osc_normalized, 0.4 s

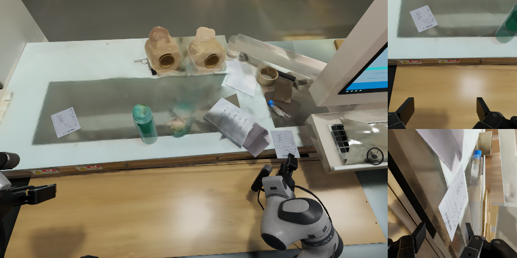R 446 -366 122, 78 -52 -34, 28 -20 94, 60. L 342 410 369, 44 0 -90, -1 -100 0, 88. Camera 174 53 893, 50 -7 -86, -10 -99 3

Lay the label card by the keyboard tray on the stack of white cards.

[0.091, -0.063, 0.002, 0.000, 0.000, -0.005, -0.19, 0.000, 0.000, 0.000, 0.000, 0.000, 0.000, -1.00]
